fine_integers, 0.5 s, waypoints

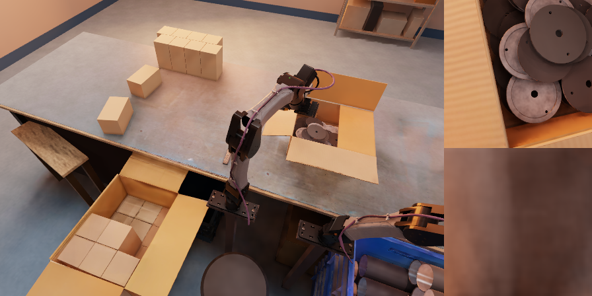R -110 -586 47, 4 -8 -100, -100 1 -4, 92. L 371 42 270, 53 -21 -82, -16 -98 15, 92. Camera -488 50 975, 60 23 -77, 36 -93 0
-10977,-58573,4693,21828,-22124,1306,9176,37070,4158,26955,28292,-1607,8405,9220

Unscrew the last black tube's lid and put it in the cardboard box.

-11110,-57369,3412,22398,-22311,-34,9300,37070,4158,26956,28295,-1581,8390,9297
